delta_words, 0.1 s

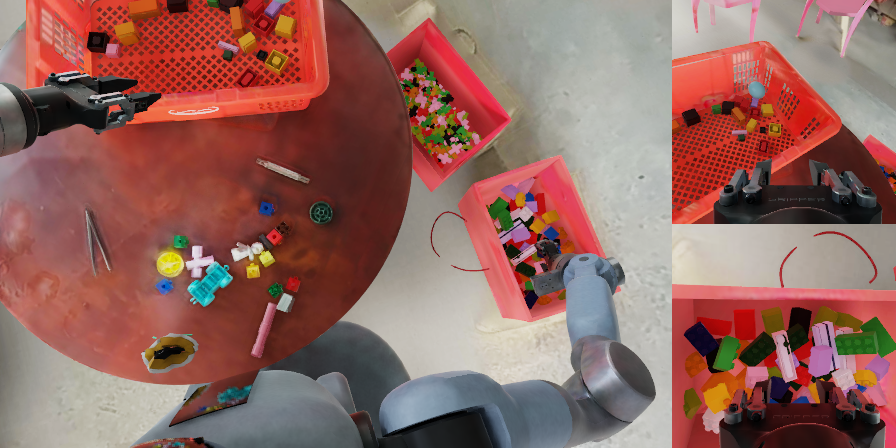R 504 1389 178, 3 95 30, -34 -27 90, 49. L -252 691 305, 48 73 49, 84 -21 -51, 42. Camera 1561, 0 98 18, 100 0 0

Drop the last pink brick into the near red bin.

R left 7 up 43 away 1 ccw 1 open 1 L right 0 tipaway 0 open 1
